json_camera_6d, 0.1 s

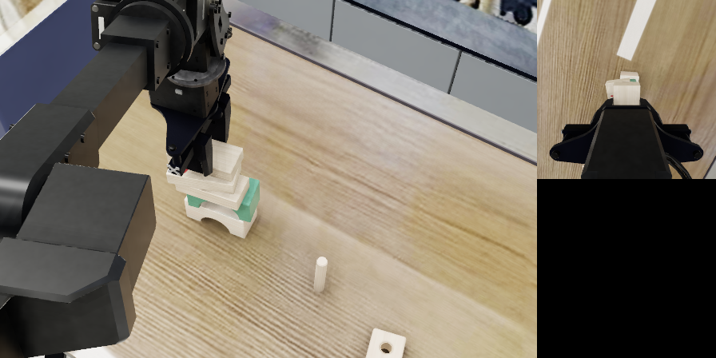R -53 -26 609, -1 58 82, 34 -77 54, 27. Camera 584, 0 -58 -81
{"arm": {"position": [-0.053, -0.026, 0.609], "rotation": [-0.939, -0.285, 0.192, 0.343, -0.767, 0.543], "gripper": 0.027}}

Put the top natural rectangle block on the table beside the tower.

{"arm": {"position": [-0.056, -0.031, 0.604], "rotation": [-0.939, -0.285, 0.191, 0.343, -0.768, 0.540], "gripper": 0.016}}
